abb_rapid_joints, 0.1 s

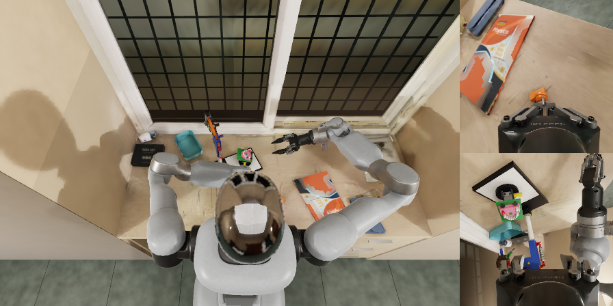R joints 16 33 -75 74 -108 -2 71, 492 -160 255, -6 91 -40, -97 4 22, 63. L joints 2 -71 78 -91 -10 10 27, 323 -192 22, -7 -64 -77, -65 62 -45, 7. Camera -151 26 1309, 50 2 -86, 0 -100 -2
T_ROB_R: MoveAbsJ [15.9,33.2,-75.0,73.7,-107.6,-2.1,70.9], vmax, fine, tool0;
T_ROB_R: g_MoveTo 63.2;
T_ROB_L: MoveAbsJ [2.0,-70.5,78.3,-90.9,-9.7,9.7,27.3], vmax, fine, tool0;
T_ROB_L: g_MoveTo 7.4;

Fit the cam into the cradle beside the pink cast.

T_ROB_R: g_MoveTo 61.8;
T_ROB_L: MoveAbsJ [1.8,-70.5,78.2,-91.1,-9.8,9.8,27.4], vmax, fine, tool0;
T_ROB_L: g_MoveTo 0.0;
